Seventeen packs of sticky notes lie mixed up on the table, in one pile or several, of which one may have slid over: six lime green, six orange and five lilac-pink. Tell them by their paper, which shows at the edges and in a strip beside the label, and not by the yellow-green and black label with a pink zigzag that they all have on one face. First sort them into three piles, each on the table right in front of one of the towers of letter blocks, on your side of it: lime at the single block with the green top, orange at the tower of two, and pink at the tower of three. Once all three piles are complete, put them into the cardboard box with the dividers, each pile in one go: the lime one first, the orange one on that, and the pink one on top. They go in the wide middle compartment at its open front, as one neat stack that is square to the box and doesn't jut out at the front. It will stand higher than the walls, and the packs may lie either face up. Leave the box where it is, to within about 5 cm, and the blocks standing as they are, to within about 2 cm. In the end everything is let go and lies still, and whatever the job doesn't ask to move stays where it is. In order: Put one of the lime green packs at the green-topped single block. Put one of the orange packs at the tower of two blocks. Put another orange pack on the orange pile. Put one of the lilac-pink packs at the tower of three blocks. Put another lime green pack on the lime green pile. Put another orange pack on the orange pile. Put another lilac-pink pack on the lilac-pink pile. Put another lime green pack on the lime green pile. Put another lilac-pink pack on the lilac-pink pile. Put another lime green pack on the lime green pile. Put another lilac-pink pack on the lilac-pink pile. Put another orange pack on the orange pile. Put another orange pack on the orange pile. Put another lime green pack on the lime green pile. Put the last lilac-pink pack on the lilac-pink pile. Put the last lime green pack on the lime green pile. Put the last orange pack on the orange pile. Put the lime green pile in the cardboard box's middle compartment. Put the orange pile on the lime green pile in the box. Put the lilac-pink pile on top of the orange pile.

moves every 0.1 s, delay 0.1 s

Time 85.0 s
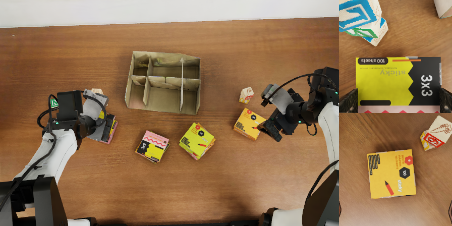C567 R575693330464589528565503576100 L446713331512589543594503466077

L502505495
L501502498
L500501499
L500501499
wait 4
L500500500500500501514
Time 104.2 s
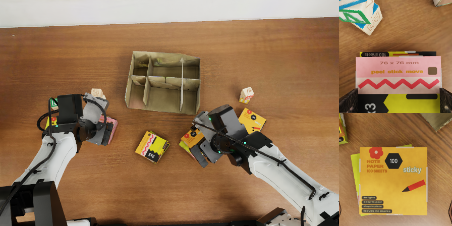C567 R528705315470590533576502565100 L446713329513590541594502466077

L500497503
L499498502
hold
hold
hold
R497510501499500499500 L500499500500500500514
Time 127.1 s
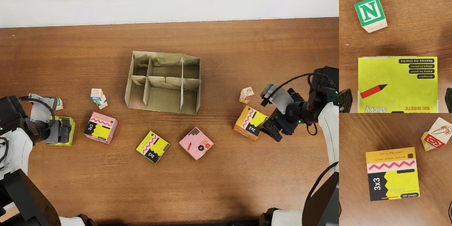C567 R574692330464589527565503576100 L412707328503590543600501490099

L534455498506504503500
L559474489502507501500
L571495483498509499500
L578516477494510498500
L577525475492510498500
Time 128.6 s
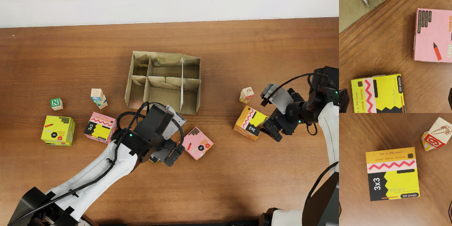C567 R574692330464589527565503576100 L506704314531590531571500429100

L547518495501503502500
L529521498501500502500
L511515502501497502500
L503509503501497502500
L500503504502497501500
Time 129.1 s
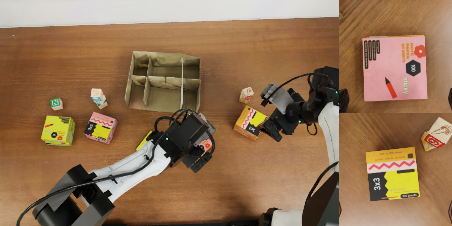C567 R574692330464589527565503576100 L520709311532590528566500425100

L500502504502497501500
L500502503502497502500
L500503503501498502500
L500502503
L499502502
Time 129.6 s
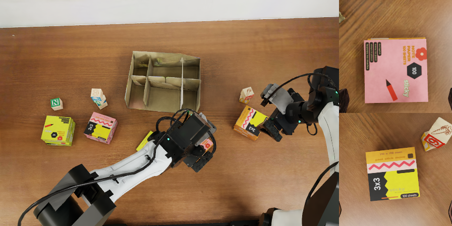C567 R574692330464589527565503576100 L520709312531590530568501426100

L499501501
hold
hold
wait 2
L503509502
L506518505499500501500
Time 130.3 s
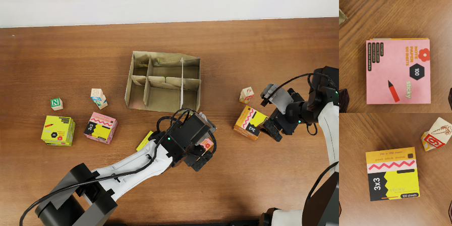C567 R574692330464589527565503576100 L520710313531590531568502427100

L508523507
L509521509
L508511508501500499500
L506503506
L502500503
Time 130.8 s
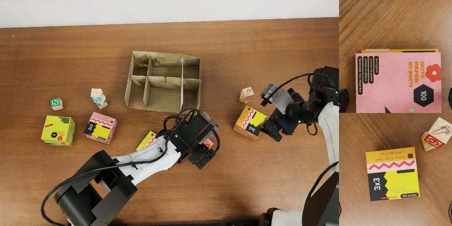C567 R574692330464589527565503576100 L524717316530590530568502427100

hold
hold
hold
L500500501500500499468
L500500500500500500468
L503484503502500498485
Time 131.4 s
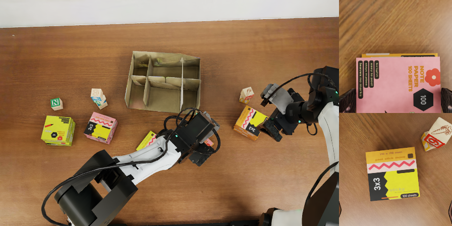C567 R574692330464589527565503576100 L524717316531590531568502427080

L506466507504499495492
L492446510505497494492
L476428511507495493491
L450439512506492495490
L431460511503490497490
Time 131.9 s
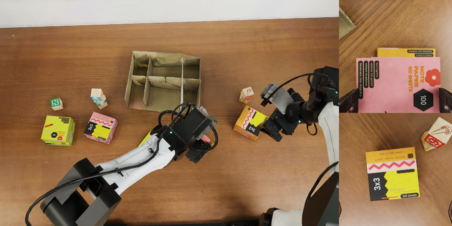C567 R574692330464589527565503576100 L517702319531588535572502431077

L417488507499489501490
L412507500496490503490
L416509501497490502490
L419505503498491500490
L421504503498491500490
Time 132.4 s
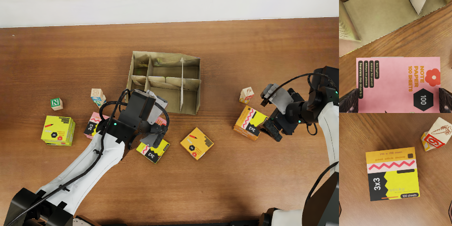C567 R574692330464589527565503576100 L481700327520589541587503451077

L422506502498492500490
L428513498497494499490
L432518496497495499490
L456525494497499498490
L476532493498502498490
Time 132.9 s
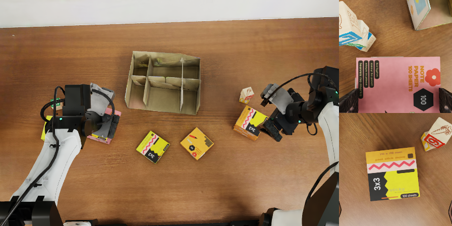C567 R574692330464589527565503576100 L450702332511589543595504468077

L496525490497505497490
L503516488497505497490
L505508490498504497490
L504507490498503498490
L504507490498502498490
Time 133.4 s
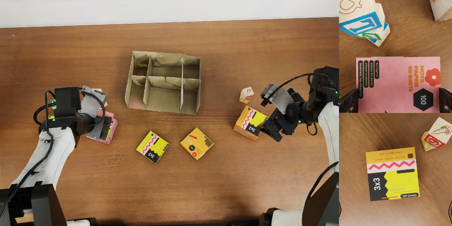C567 R574692330464589527565503576100 L445707332511590543594504467077

L504507490498502498490
L503505492
L502501496
L501499498
hold
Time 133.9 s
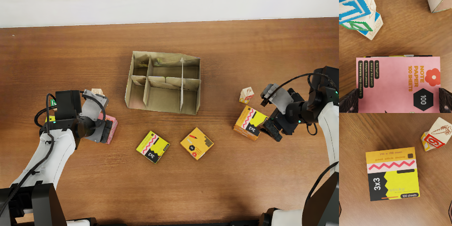C567 R574692330464589527565503576100 L446710330514591540594501465077

hold
L500498500
L500498500
L500498500
L499498500
L499498501
hold
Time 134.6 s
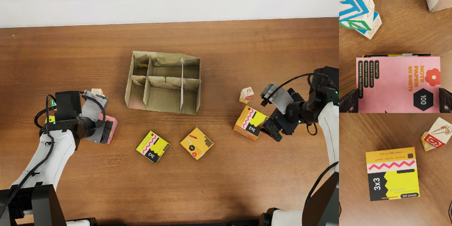C567 R574692330464589527565503576100 L446710329514590541594502465077

hold
hold
L500499501500500500514
L500500501500500500509
L499483506504500500519
L499467512507500500513
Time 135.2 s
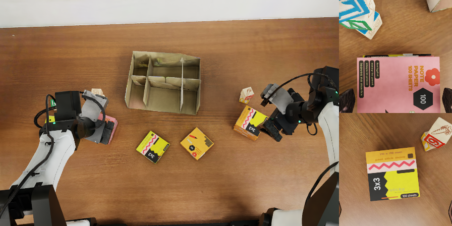C567 R574692330464589527565503576100 L446709329514590541594502465090

L513460502506502500507
L528460494505503500500
L547480478501507500500
L557499470497509500500
L560518462494509501500
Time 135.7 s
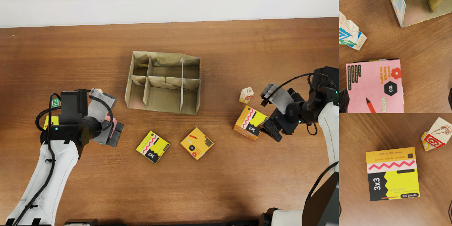C567 R574692330464589527565503576100 L457697325518587545590503457099

L560529458492509502500
L553531465494507503500
L547531472497506503500
L529531484498501503500
L515533491498499503500
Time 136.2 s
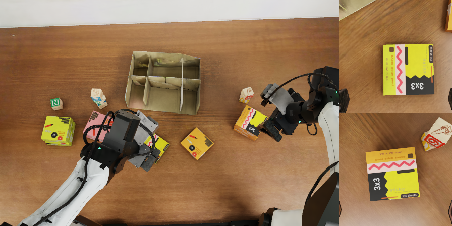C567 R574692330464589527565503576100 L484705311528588538579500439099

L502526495497496504500
L497518495497497504500
L496512496498498504500
L497511497498498503500
L497510497497498503500
